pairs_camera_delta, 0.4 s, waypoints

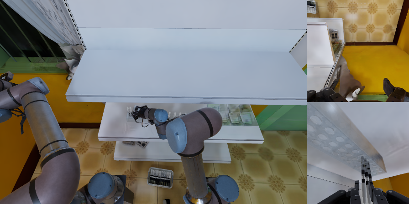R -135 71 1170, -61 -3 79, -64 61 -47, 22. L -628 -32 847, 2 11 99, -100 -3 2, 88. Camera 1656, -2 -57 -82

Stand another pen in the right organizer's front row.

R: position x=-2 y=-16 z=-19 rotation rx=-0.1 ry=+0.3 rz=-0.3 grip=-22 | L: position x=+0 y=+0 z=+0
